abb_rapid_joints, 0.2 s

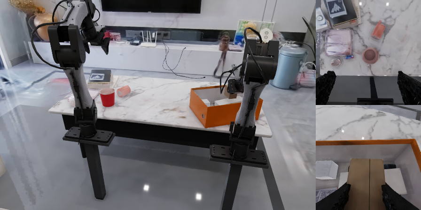R joints -9 76 40 -8 -24 -22, 359 -297 121, 70 30 -64, 39 -92 0, 34. L joints 12 78 99 -85 5 11, 273 357 305, 43 1 -90, 0 -100 -1, 94. Camera -706 -149 602, 85 18 -49, 21 -98 0
T_ROB_R: MoveAbsJ [-8.6,76.1,39.6,-7.8,-24.4,-21.6], vmax, fine, tool0;
T_ROB_R: g_MoveTo 34.1;
T_ROB_L: MoveAbsJ [12.4,78.0,98.6,-85.1,5.3,10.8], vmax, fine, tool0;
T_ROB_L: g_MoveTo 94.0;

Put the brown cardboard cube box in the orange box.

T_ROB_R: MoveAbsJ [-9.2,80.0,37.1,-1.4,-26.7,-23.3], vmax, fine, tool0;
T_ROB_R: g_MoveTo 19.0;
